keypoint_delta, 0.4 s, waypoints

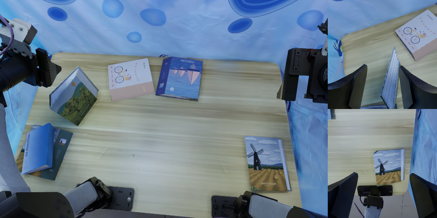R 296 416 195, 6 88 46, 99 -1 -11, 87. L -347 455 322, 24 50 83, 92 16 -36, 54. Camera 723, -4 93 37, 100 4 0

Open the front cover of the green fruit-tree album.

R500500500 L513519593517574367529606409
